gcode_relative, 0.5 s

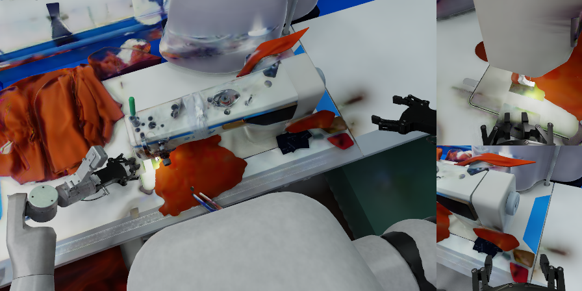R 252 -441 260, 74 30 -60, 36 -93 -3, 70. L 417 180 14, 30 -78 -54, -93 -35 -1, 17. Camera 90 15 857, 33 -10 -94, -33 -94 -1

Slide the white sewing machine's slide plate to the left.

T2 G91 G1 X-1.6 Y21.0 Z14.0 A0.2 B0.2 C-0.1 S17.6
